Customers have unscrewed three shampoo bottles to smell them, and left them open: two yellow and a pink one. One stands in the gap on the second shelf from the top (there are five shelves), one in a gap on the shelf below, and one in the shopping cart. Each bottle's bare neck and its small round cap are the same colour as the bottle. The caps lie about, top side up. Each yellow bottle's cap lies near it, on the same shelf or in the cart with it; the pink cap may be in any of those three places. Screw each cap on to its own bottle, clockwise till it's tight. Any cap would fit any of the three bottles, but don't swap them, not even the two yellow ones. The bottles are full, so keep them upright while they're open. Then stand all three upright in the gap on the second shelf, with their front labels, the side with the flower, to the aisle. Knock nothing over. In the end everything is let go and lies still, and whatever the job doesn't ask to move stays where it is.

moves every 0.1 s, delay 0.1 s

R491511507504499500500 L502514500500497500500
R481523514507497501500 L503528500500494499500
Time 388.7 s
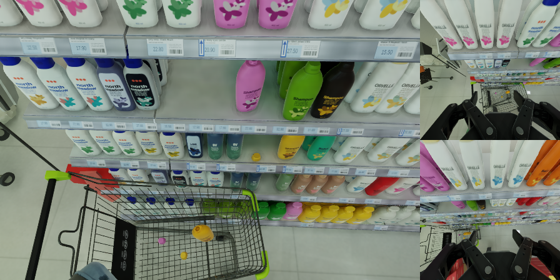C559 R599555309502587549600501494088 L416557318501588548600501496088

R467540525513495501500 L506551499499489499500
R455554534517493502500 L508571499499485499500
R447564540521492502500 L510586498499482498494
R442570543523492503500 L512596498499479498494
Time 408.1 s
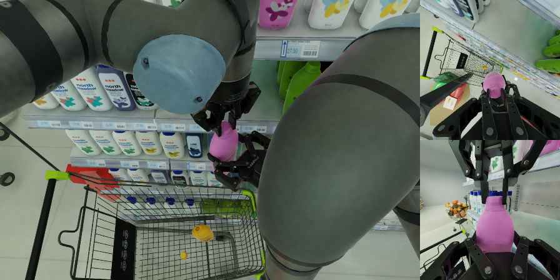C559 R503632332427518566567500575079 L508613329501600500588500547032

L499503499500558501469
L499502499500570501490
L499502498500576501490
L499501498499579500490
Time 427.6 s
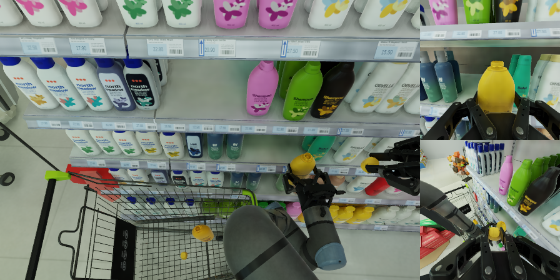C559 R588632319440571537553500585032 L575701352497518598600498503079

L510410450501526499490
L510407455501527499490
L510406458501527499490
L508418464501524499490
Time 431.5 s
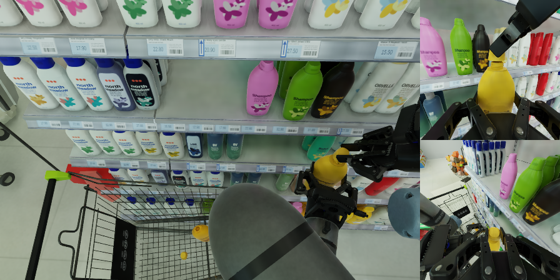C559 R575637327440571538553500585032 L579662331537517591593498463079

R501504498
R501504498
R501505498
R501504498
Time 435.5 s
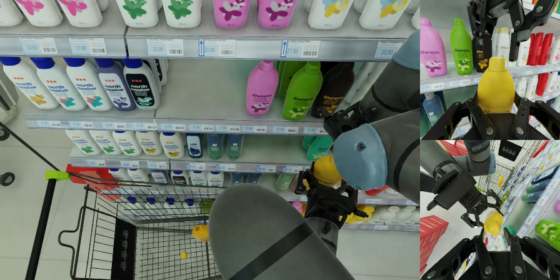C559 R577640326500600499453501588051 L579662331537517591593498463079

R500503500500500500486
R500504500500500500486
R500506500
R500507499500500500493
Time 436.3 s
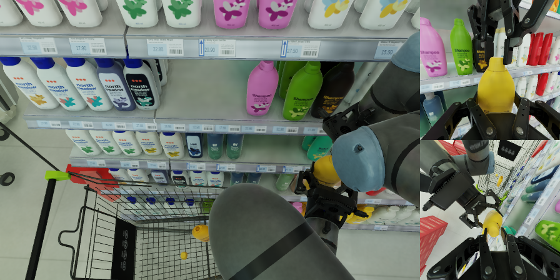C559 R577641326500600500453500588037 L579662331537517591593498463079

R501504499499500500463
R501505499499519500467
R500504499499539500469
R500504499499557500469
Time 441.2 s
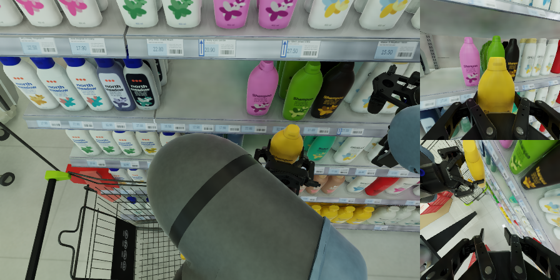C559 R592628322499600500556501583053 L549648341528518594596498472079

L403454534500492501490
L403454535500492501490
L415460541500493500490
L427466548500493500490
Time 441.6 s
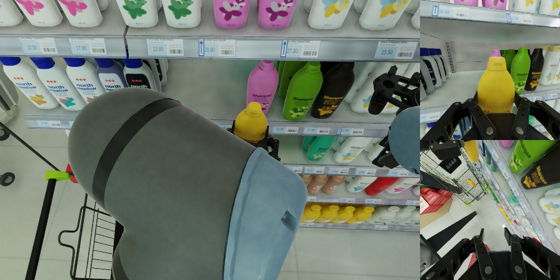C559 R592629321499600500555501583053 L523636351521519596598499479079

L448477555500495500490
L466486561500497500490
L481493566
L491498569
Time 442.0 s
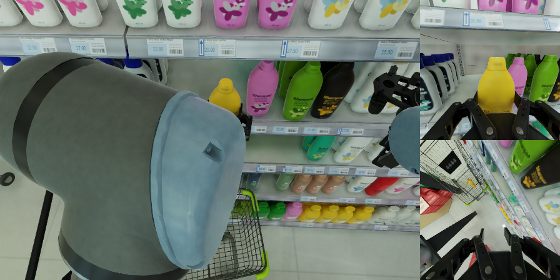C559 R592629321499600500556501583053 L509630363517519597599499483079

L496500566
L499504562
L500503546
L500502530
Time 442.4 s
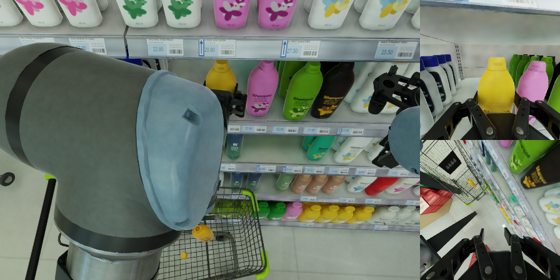C559 R592629321499600500556501583053 L507630379516519597599499484079

L500502517
L500501509
L500501504
L500501502
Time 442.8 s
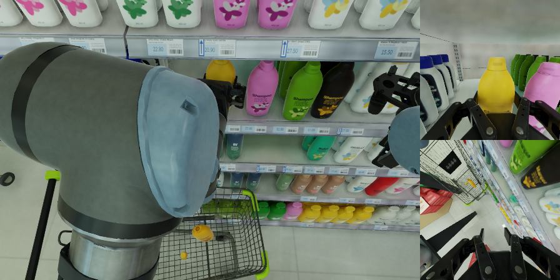C559 R592629321499600500556501583053 L507630384516519597599499484079

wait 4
L500501500
L500503500
L500504500
L499505500
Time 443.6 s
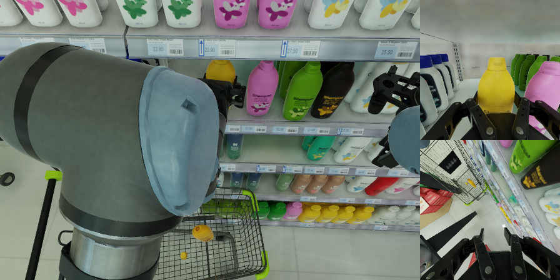C559 R592629321499600500556501583053 L507631385516519597599499484079

L500504500500500500514
L500503500500500500509
L500501500500500500509
L500500500500500500509
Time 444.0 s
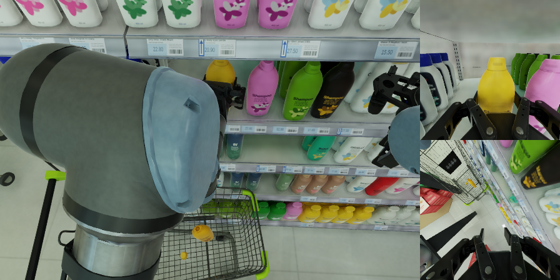C559 R592629321499600500556501583053 L507632385516519597599499484080

L499500482500500500508
L498500465
L497500440
L497498421
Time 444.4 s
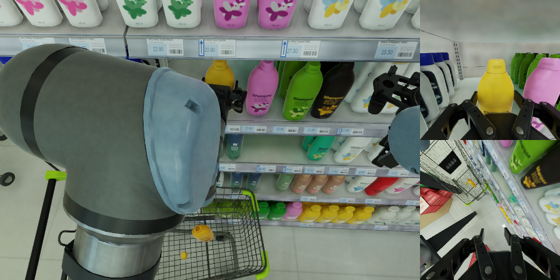C559 R592629321499600500556501583053 L507632381516519597599499484088

L495507412498503502500
L492516408496505505500
L486537417489514512500
L481555427482522519500
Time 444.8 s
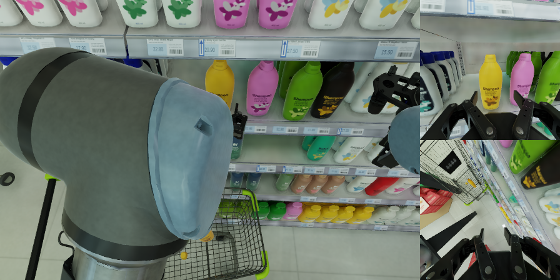C559 R592629321499600500556501583053 L506634362518521596598501482088

L478571438477529525493
L475582445473533528493
L474588448471535529490
L473591449470535529490
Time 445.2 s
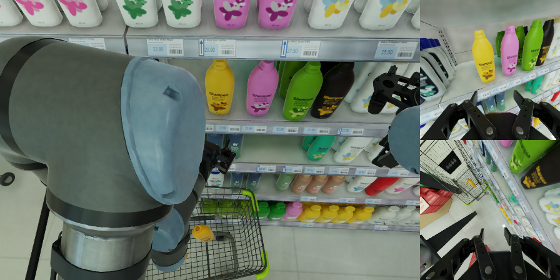C559 R592629321499600500556501583053 L502647348529538588592512464088

L472592450470535529493
L471591450470536529494
L471591451470536529493
L470591451470536529494
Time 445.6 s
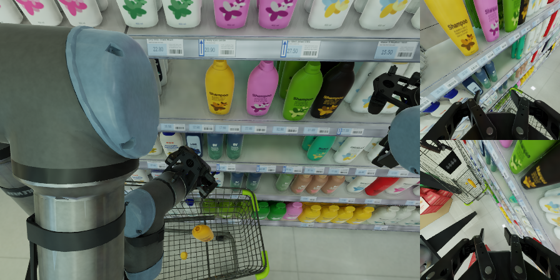C559 R592629321499600500556501583053 L494673335538570561570521432076

L471591452469536530493
L471591453469536530494
L473593458472534528495
L476595462474531526495
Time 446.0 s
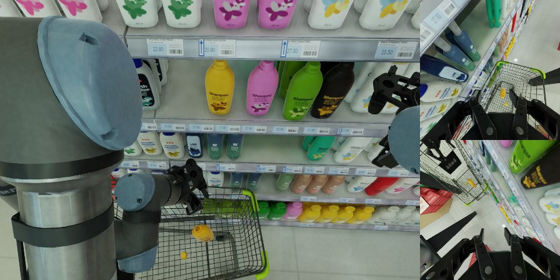C559 R592629321499600500556501583053 L487695324531590529542515410070

L481599470481523519500
L486601477487515512500
L491603485493509507500
L495604490496504503500
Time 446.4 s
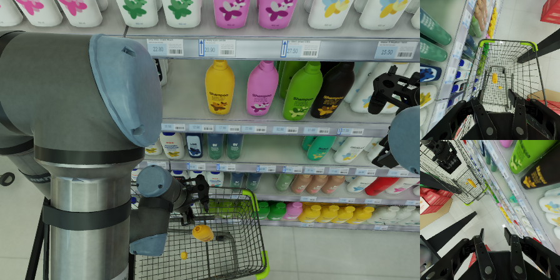C559 R592629321499600500556501583053 L483716317519598509521505402066

L497605493499502501500
L499606495
L499604496
L499602497
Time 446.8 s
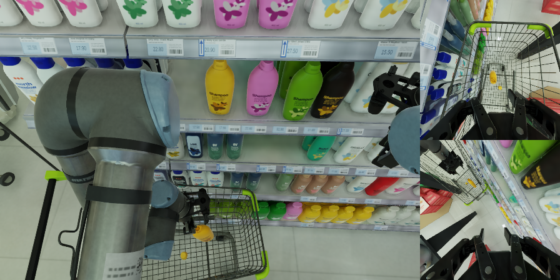C559 R592629321499600500556501583053 L482740316517598505518502402066

L499588497
L499574498
L500551498
L500532498
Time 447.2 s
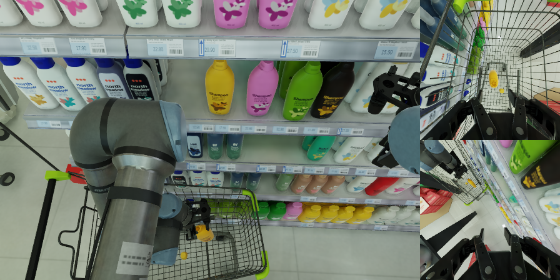C559 R592629321499600500556501583053 L481765315517598506518502402066

L500517499
L500508499
L500504499
hold
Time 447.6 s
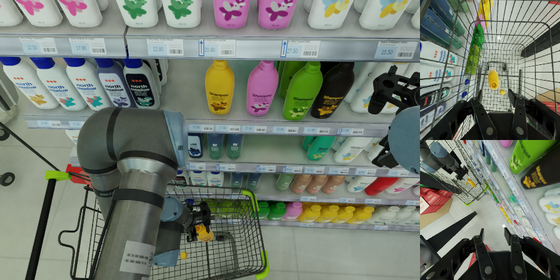C559 R592629321499600500556501583053 L481771315517598506518502402066

hold
hold
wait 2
L501513501497494500500
L501527502494489499500
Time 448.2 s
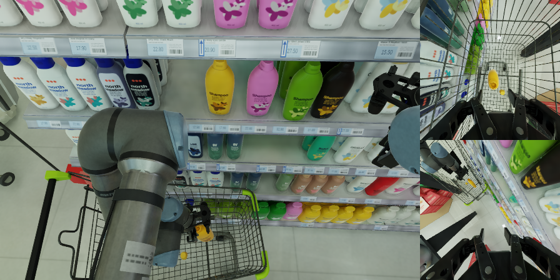C559 R592629321499600500556501583053 L481772315517598505518502402066

L503538502494489499500
L505544501495491499500
L506546501497495500500
L507546501499497500500
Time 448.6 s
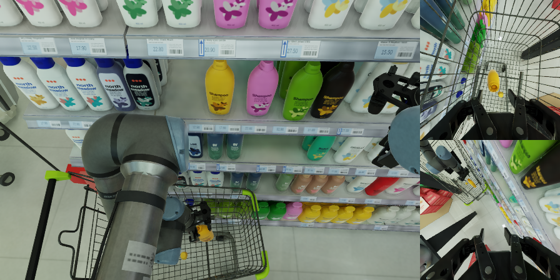C559 R592629321499600500556501583053 L482778315518598503525498403066

L508545500
L508545500
L506534500
L504523500
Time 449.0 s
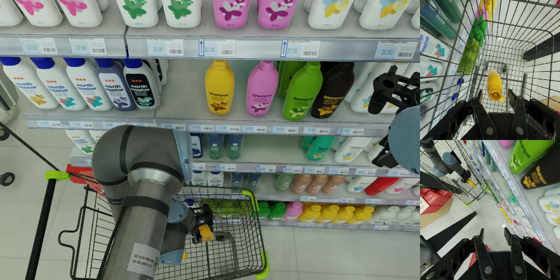C559 R592629321499600500556501583053 L484789316518598502527497404066

L502513500500500500460
L501507500500500500460
L501503499500500500460
L500500499
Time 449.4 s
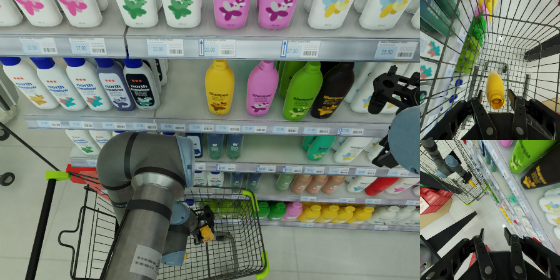C559 R592629321499600500556501583053 L484795316518598503528498404066

L500498499500500500460
L499496499500500500460
L499496499499500500460
L499496499499500500460
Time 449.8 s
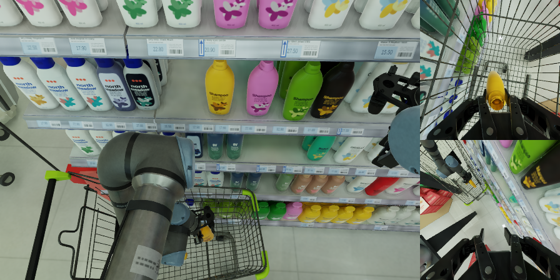C559 R592629321499600500556501583053 L485795316518598503528498404044

L499484500
L499472500
L500454502500497501490
L500441503500495501490
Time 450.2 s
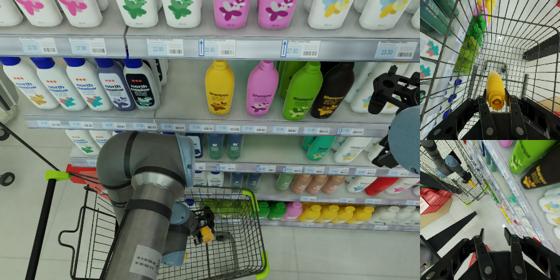C559 R592629321499600500556501583053 L484793315518598501528496404044

R485506502502499504500 L500422503500489502490
R470513503504498508500 L500408503499485503490
R445524505508497514505 L499396502499482503490
R426533506511497519505 L499389502499480503490
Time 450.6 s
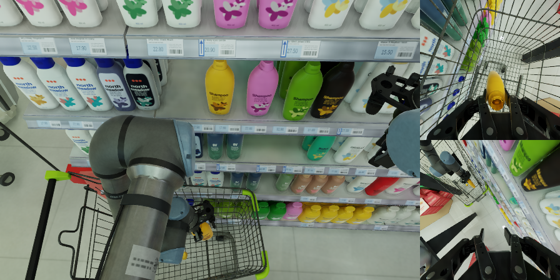C559 R591629322498600501556501583053 L484780315516599502533496406044

R412539507513496522508 L499386501498479503490
R403543507514496525508 L498384500498478503490
R399544506514496526509 L494384502498478504490
R397545506514495527506 L490385503498477504490
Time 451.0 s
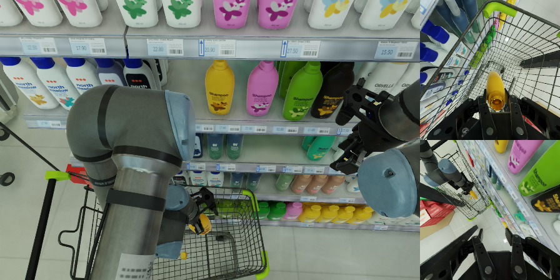C559 R573637324482598510553501585058 L484754316513599503549496413044

R396545505514495527508 L482387507498477504490
R396544505514495527507 L475389511498477504490
R396544504514495527508 L465393516498477504490
R396544504514495527506 L457396521498477504490
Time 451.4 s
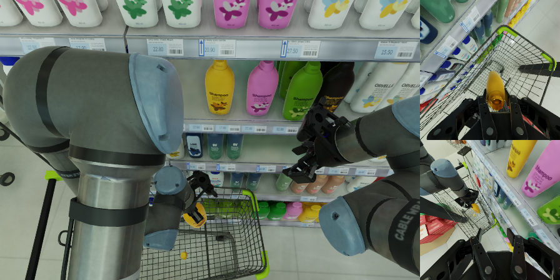C559 R545649327458588522549502587065 L481724318509600503566496425044

R396544504515495527509 L449401525498477504490
R397544503515495527507 L443405527498477504490
R397545503515495527508 L439407529498477503490
R397545503515495528506 L437409530498477503490
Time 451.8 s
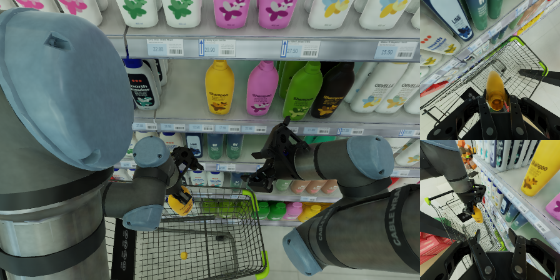C559 R519660329438573530545502589072 L470701324505600502579497439044

R397545503515495528508 L437411530498478503490
R397546503514495528506 L437413531498478503490
R398546503514495527508 L446425526498482503490
R398546503514495527506 L454436521499484503490
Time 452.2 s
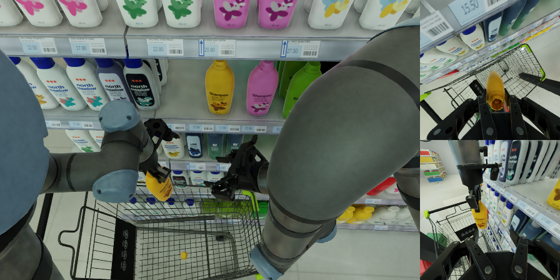C559 R494670331422553535541500591078 L455680332502600500589498455044

R403545503514496526508 L468455514499489502490
R407543502514496525506 L479471508500493501490
R424535501511497521505 L488483503500496501490
R440528500509497517500 L493491501
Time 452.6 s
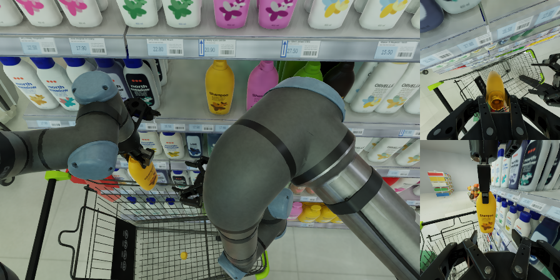C559 R470681332412530537538498592085 L447668337500600499593500464044

R461519500506498511500 L496495499
R476512500503499506500 L498497499
R487507499502499503500 L499497499
R494505499 L499499499
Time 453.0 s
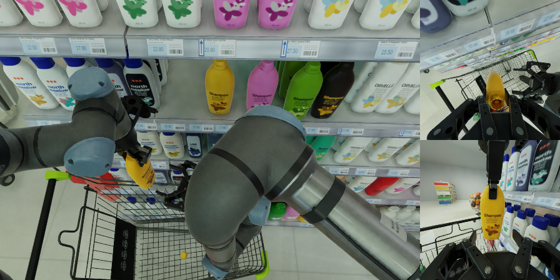C559 R459685332409518537537497593087 L445667337500600499594500465044

R497503499 L500500498
R499502499
hold
hold
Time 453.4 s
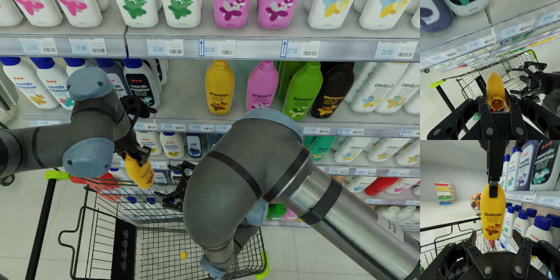C559 R458686332408517537537496593087 L445667336500600500594500466044

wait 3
L507514498
L514527496
L523536493499500499490
L530541490
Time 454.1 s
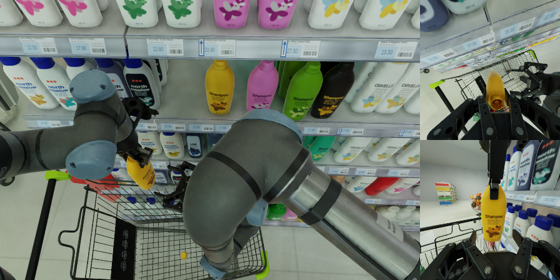C559 R458687332408517536536496593087 L446669336500600500594500465044

L535533487
L539524485
L540514484
L540508483
